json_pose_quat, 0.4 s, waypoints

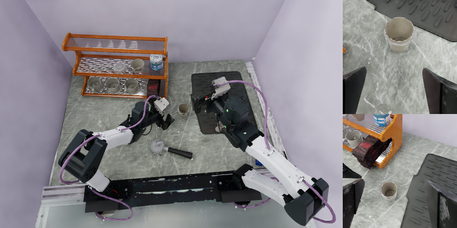R 321 -142 293, 92 38 -13, 38 -92 0, 87. L 334 4 107, 52 -79 -34, -84 -55 1, 81. Camera -100 17 957, 45 -3 -89, -7 -100 0
{"right": {"position": [0.321, -0.142, 0.293], "rotation": [0.127, -0.739, -0.148, -0.645], "gripper": 0.087}, "left": {"position": [0.334, 0.004, 0.107], "rotation": [0.275, 0.721, -0.387, 0.505], "gripper": 0.081}}

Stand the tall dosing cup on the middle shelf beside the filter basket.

{"right": {"position": [0.288, -0.205, 0.381], "rotation": [0.098, -0.755, -0.050, -0.646]}, "left": {"position": [0.345, -0.021, 0.076], "rotation": [0.268, 0.720, -0.369, 0.523], "gripper": 0.080}}
